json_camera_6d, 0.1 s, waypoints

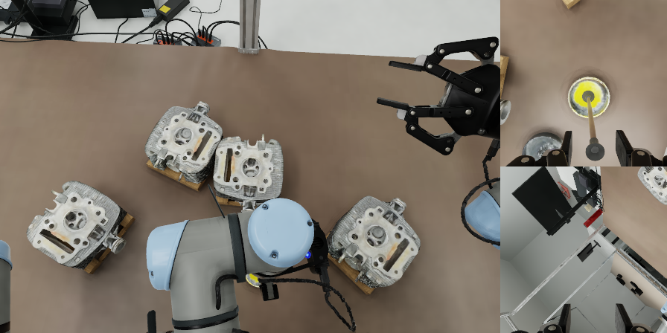R 180 -105 408, -91 -29 31, -18 91 36, 44. L 22 198 649, -4 40 92, 16 91 -39, 44. Camera 846, 3 -40 -92
{"right": {"position": [0.180, -0.105, 0.408], "rotation": [0.387, -0.276, 0.880, -0.175, 0.915, 0.364], "gripper": 0.044}, "left": {"position": [0.022, 0.198, 0.649], "rotation": [0.986, -0.135, 0.099, 0.163, 0.908, -0.386], "gripper": 0.044}}

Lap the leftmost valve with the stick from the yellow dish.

{"right": {"position": [0.180, -0.105, 0.408], "rotation": [0.384, -0.269, 0.883, -0.175, 0.918, 0.356], "gripper": 0.044}, "left": {"position": [0.024, 0.197, 0.648], "rotation": [0.989, -0.123, 0.087, 0.147, 0.910, -0.388], "gripper": 0.044}}
